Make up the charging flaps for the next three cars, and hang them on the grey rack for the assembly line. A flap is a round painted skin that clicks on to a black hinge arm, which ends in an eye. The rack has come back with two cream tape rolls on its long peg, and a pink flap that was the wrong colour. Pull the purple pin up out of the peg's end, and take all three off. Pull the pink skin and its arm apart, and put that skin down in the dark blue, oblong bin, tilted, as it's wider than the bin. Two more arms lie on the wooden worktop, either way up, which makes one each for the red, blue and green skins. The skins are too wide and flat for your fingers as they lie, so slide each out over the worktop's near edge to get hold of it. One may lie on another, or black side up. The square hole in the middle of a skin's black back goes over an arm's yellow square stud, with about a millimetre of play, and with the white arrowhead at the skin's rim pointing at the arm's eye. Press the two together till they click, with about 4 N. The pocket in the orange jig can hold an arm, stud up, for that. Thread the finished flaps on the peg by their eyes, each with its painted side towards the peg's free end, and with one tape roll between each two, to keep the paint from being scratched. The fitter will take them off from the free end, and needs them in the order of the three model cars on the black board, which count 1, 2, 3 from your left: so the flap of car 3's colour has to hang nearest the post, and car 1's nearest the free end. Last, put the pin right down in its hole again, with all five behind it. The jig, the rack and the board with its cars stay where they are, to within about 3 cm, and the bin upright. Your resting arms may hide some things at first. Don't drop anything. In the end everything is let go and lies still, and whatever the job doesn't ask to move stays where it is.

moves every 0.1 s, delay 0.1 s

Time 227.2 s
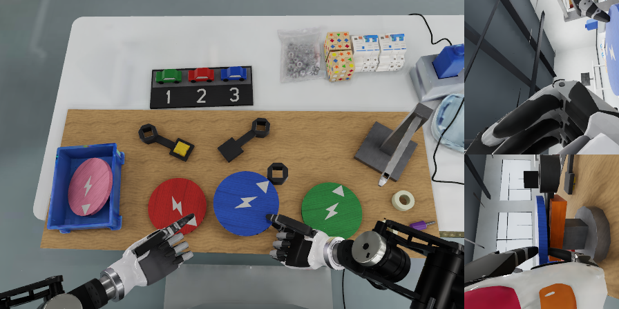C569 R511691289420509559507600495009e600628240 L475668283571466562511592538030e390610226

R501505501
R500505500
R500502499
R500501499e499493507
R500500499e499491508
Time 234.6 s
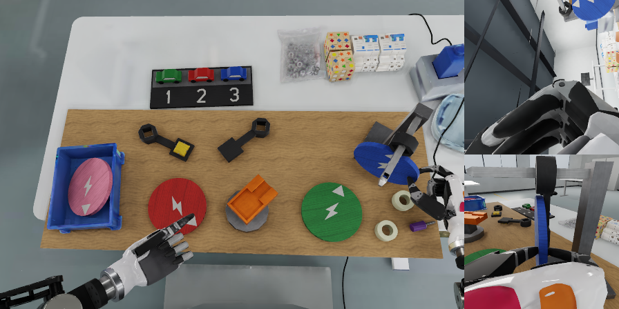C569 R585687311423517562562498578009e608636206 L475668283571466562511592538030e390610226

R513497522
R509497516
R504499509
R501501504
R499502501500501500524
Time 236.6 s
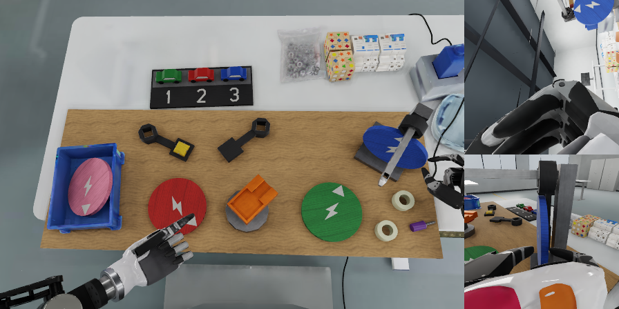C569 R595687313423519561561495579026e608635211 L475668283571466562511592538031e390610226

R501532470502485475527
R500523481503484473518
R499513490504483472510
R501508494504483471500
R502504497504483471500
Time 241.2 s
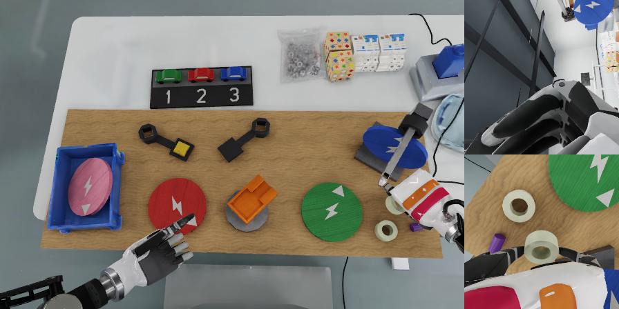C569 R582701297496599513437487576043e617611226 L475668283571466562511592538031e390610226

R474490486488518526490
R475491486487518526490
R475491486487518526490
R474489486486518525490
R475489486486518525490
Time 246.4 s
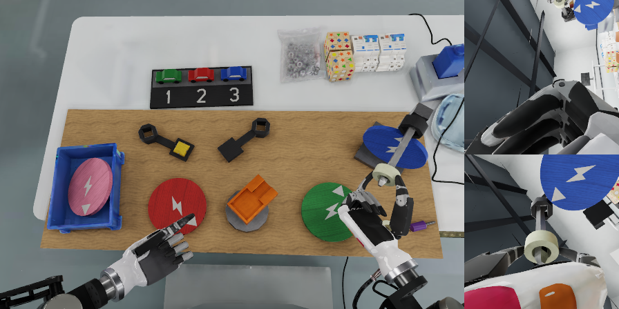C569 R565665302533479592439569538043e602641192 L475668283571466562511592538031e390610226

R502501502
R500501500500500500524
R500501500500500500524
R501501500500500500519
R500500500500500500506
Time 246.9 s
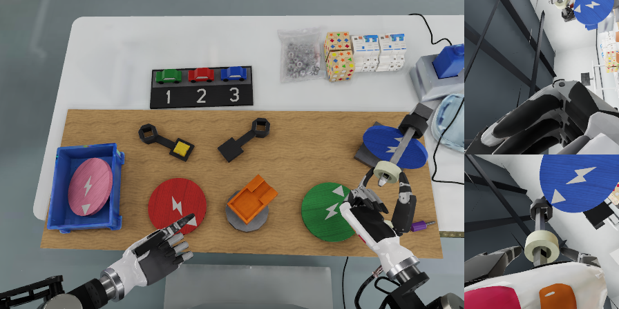C569 R566665303533478592439569538052e602641193 L475668283571466562511592538031e390610226

hold
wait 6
R497502492 L496506509506508511505
R495504484 L492513518512516522505
R493507480 L487514527515519527507
R493507479 L488512528515519527506
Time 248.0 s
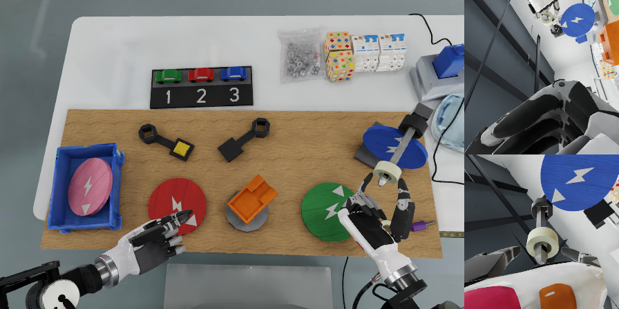C569 R564666300533478592439569539053e602641190 L473672287585476546500589546033e390608229

R496505487 L489511529515519526508
R499503495 L490511528515519526507
L491511528515519526508
L492510528515519526506
L493510529515520525508
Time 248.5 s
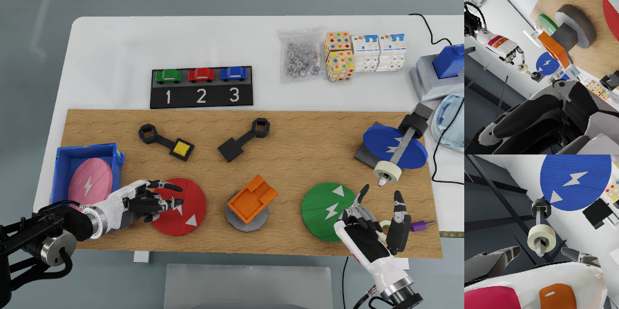C569 R563667296533478592439569538054e601640187 L467680298598515510482568571040e393604240

L494510529515520525507e513500521
L494510528515520525508e514501521
L494512524514520525506
L495512525514520525507
L496510527514520525506
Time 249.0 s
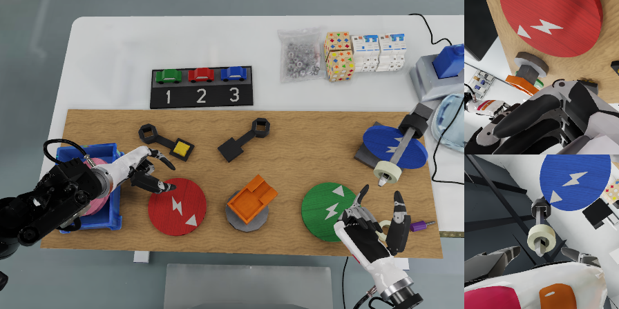C569 R563667295533479592439569538054e601640187 L461689311575564485488535593049e401602252

L496510526514520525508
L497510526515520525507
L497511526515520525508
L498511525514520525506
L498511526514520525508
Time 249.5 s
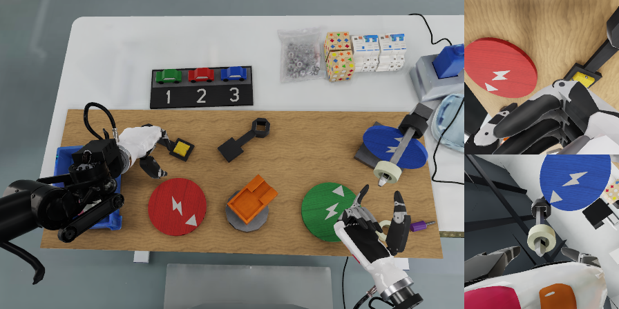C569 R563667295533479592439569538054e601640187 L456696322535592485511512599056e411602261

L498512525514520524507
L497513525514520525508
L498513524514520525506
L503507515508512513505
L507502505502503503500
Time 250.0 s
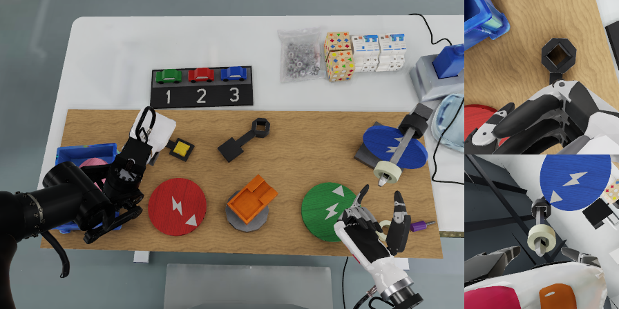C569 R563667295533478592439569538054e601640187 L452702334489599504541501591063e423606268

L502500500
Le497503498
Le497503498
L498502498
hold
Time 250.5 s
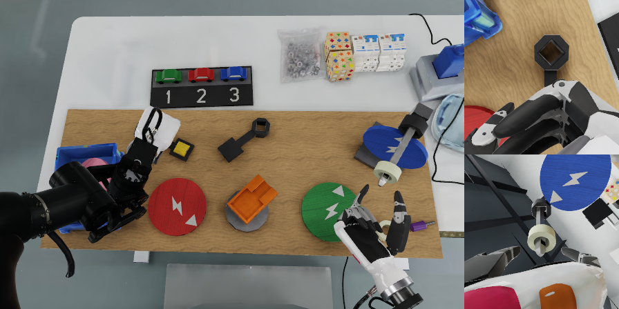C569 R563667295533478592439569538054e601640187 L453703334488599505542501591063e425608268

L514506502
L527513502
L522521499
L511523499
L502518499
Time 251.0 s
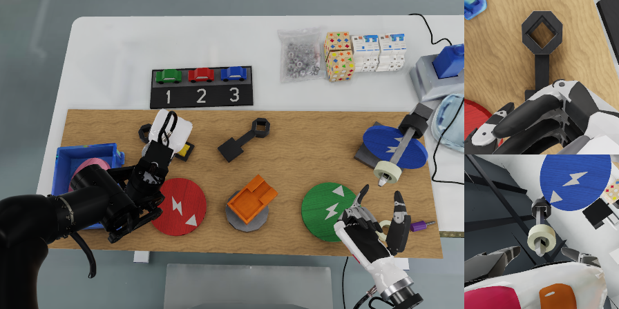C569 R563667295533478592439569538054e601640187 L459708335488599505542500591063e431612268

L502513498
L501507499500501499460
L501503499500500499460
L499501500500500500460
L499501500500500500462
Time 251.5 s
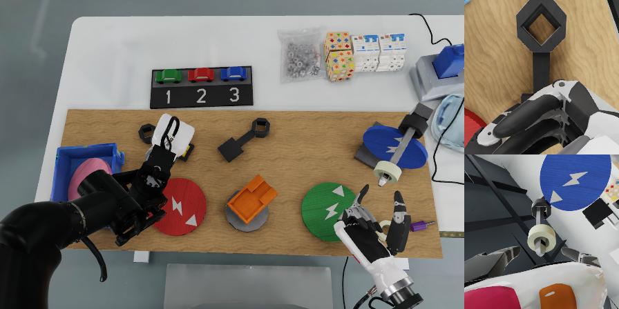C569 R563667295533478592439569538054e601640187 L460712335488599505543500590045e433617267

L500501500500500500462
L500501500500500500462
hold
hold
hold
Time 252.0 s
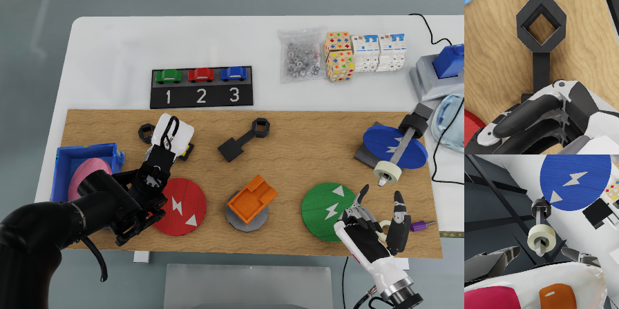C569 R563667295533478592439569538054e602640188 L460712335488599506542500591045e432616267

hold
R490476508510495493512 L501486497500501500490
R480453516519490486512 L502472496500502501490
R475442517523488485509 L512464486503511502490
R475441514523488485506 L521464473504520502490
R474441509524489485500 L529466461503526501490
R474441506525489484500 L529464461505527501490
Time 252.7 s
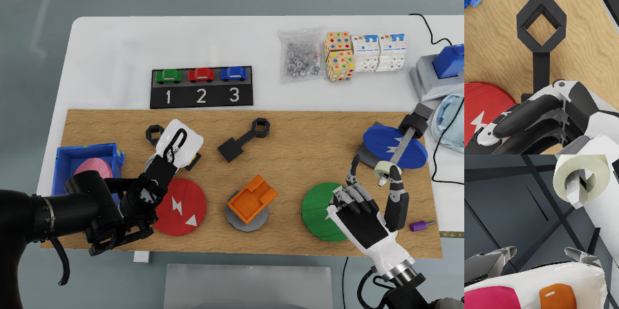C569 R552643302508443582448567553064e605639196 L467701324487599510561500579045e425605269

R473441502525490484500 L531465461505527501490e480476495
R474440500526491484500 L532465461504528502490e481480493
R475442496527492484500 L530468463504528503490
R477443494528493484500e503494525 L532466467504529502490
R477447491528495483500e502493524 L536463474505531502490
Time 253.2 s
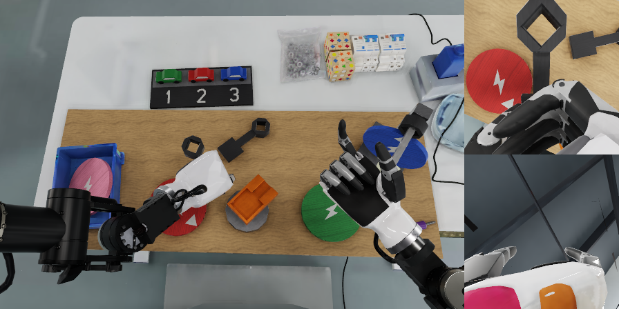C569 R539613301475415546456552573064e608636209 L484685302492597522593499537045e418592268

R479451489528496482500 L537462479505532503490e501475500
R480457486529497481500 L539461483506533503490e505474501
R481461486530498480500 L536464485505532503490
R484470487529499480500 L540461487506533502490
R486476488529500479500 L542460489507534502490
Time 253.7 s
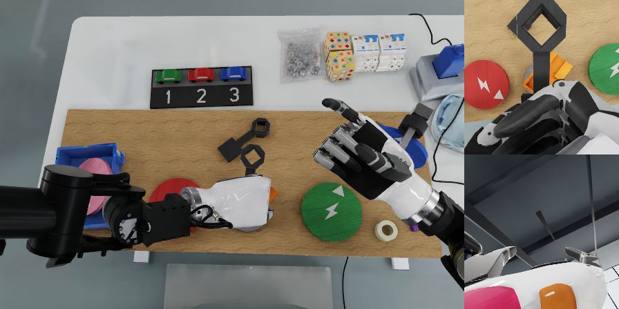C569 R528592294443418499465523591064e610630220 L503668290503595530598503479045e421580269

R488487490528500479500 L525476495504520501490
R489493490528501478500 L508491501502506501490
R489500490528500478500 L500499502
R489503489527499478500 L501498501
R489508491527498479500 L501498501e506493500
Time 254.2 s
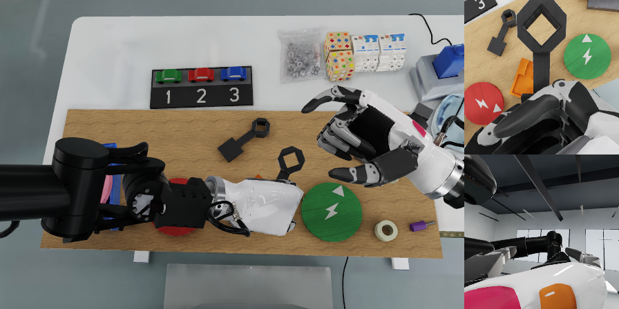C569 R521588288417457465466489594064e612622227 L511660288509594532590506457045e427573270

R488511490527497478500 Le507492500
R488514491526497478500 L503497501
R488514492526496478500
R488515495526496478500
R488513497527496478500
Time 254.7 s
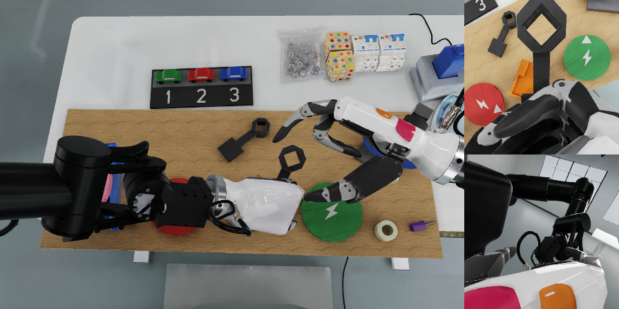C569 R514596283413515453451463579064e611615234 L511659288509594533590506457045e429572270

R489513500527495478500
R490513502526495478500
R492514507526497478500 Le506493500
R493515510526497478500 Le507493500
R496518517525498477500 L502498500
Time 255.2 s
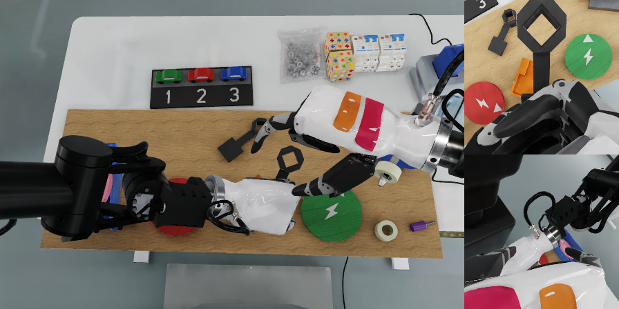C569 R510606286434568469429456555064e608608242 L511660288509594532590506457045e430571270

R498521523525499477500
R504530528521500477500 L498501500
R509537528516501478500 L498501500
R515546526510502480500
R517551523505502481500
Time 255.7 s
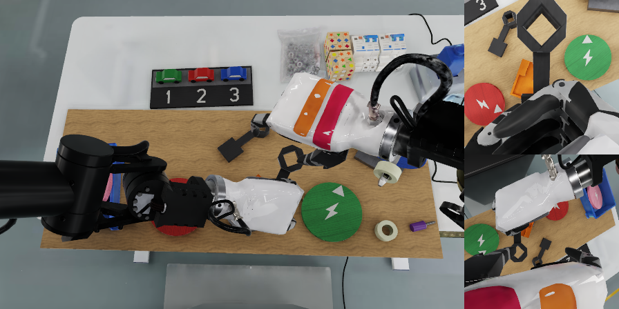C569 R513622300469595500413472542064e603602249 L511660288509594533590507457045e430570270

R521557518501502482500 Le506495500
R522557514499501483500 Le506495500
R513534507499501490500 L502499499
R503510501
hold
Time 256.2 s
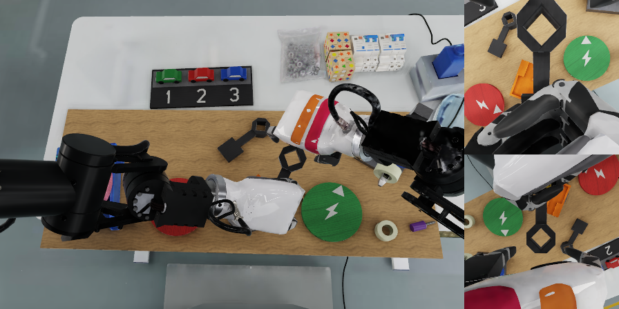C569 R522644307495600503410494543064e601602251 L511659288509594533590506457045e432569270

hold
hold
hold
hold
R500509500
R499519500499501500500
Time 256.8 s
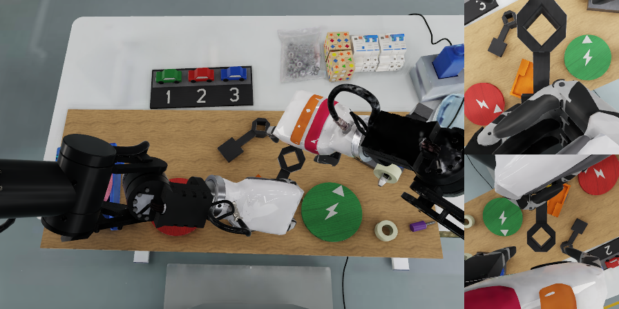C569 R522645307495600503410494543064e601603251 L511660288509594533590506457045e432569270

R499523499
R499521500
R500515500499501499496
R500511500
R500505500500500500460
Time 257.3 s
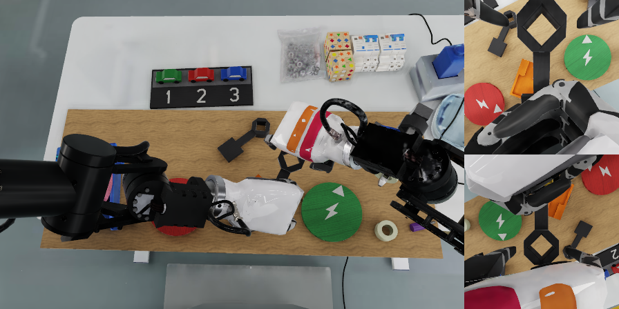C569 R521653307495600502411495545064e601606250 L511660288509594533590506457045e432569270

R501503500500500500460
R501501500500500500461
R501501500500500500461
R501501500500500500461
hold
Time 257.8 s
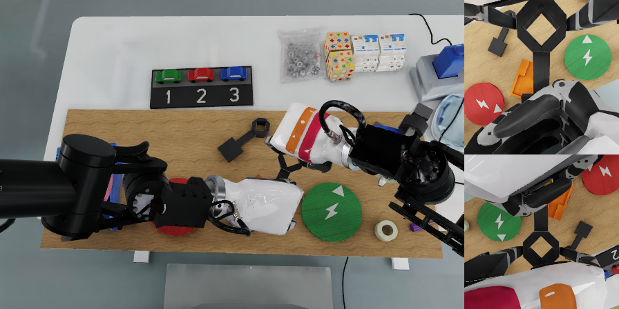C569 R521654307495600502411494545043e601607250 L511660288509594533590506457045e432569270

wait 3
L500500500500500500532
L500500500500500500532
L500500500500500500525
L500500500500500500506
hold
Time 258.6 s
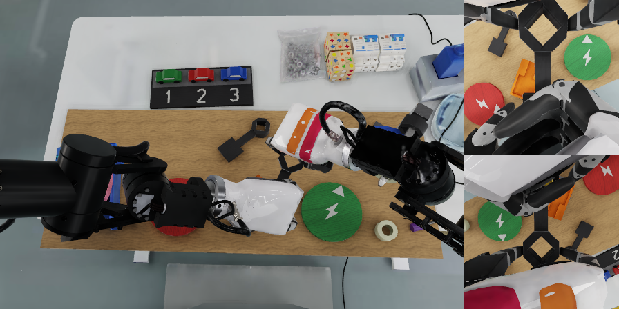C569 R522654307495600502411495545043e601607250 L511660288509594533590506457063e432568270

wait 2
L498482494
L497464488
L497472494
L498490501
L498500502
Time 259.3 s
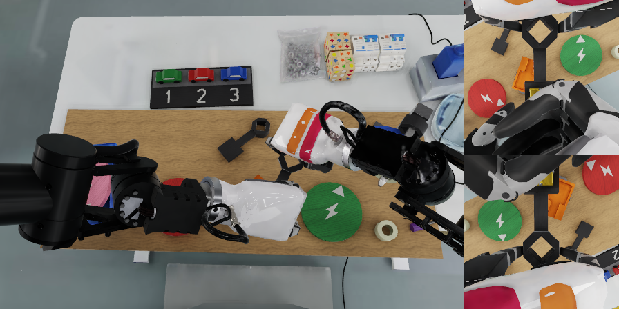C569 R522654307495600502411495545043e600607250 L511650284510594532590506457063e428562266

L498501501
L498501501
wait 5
R497526505493509503490 L473493500
R494552511487518506490 L447487500
R493566509484521508490 L437480503
R492566508484520508490 L437478505501498498500
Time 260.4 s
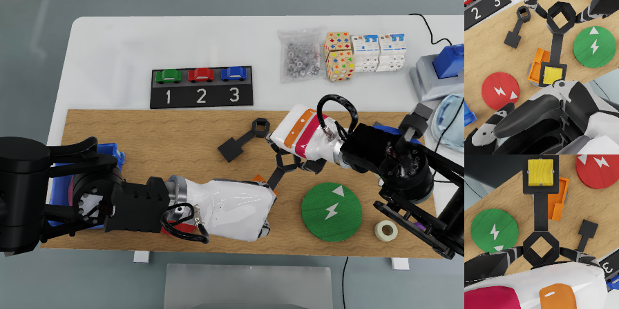C569 R521667311488599493420495560043e597614251 L496649284508595532589507455063e418560259

R495557504489513505490 L436478505502498498500e446507449
R496547501494507502490 L436478505502498498500e451513448
R498529499498503501490 L459488505500496498500
R499516498 L487495505501497498500
R500507499 L500498501
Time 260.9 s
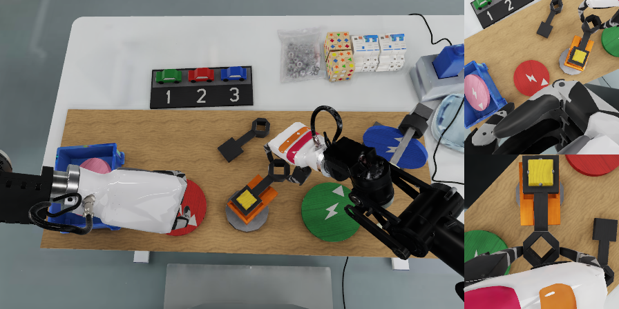C569 R519689313479596483432499573043e589626250 L470641285509594533590507457063e398562240

R500504499
hold
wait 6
R500502500499499499490
R500505500
R500505501500499499490
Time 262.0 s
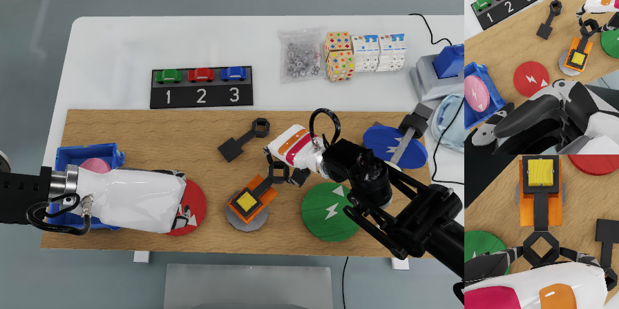C569 R519691313480596482432500573043e588626250 L470641285509594533590506457063e398562240

R500505501500498499490
R499504501
R499503501
R500503500
R500504500
